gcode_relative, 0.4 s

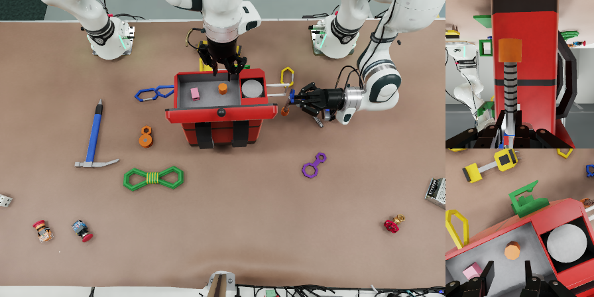R 388 14 367, 0 0 -100, 36 93 0, 43. L 381 259 204, 2 -100 0, 100 2 1, 16. Camera 863 31 1039, -33 -2 -94, -1 100 -2

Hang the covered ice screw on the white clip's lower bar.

T1 G91 G1 X0.0 Y0.0 Z0.0 A0.0 B0.0 C0.0 S42.7
T2 G91 G1 X-0.3 Y-0.8 Z-1.1 A0.0 B0.0 C0.0 S0.4
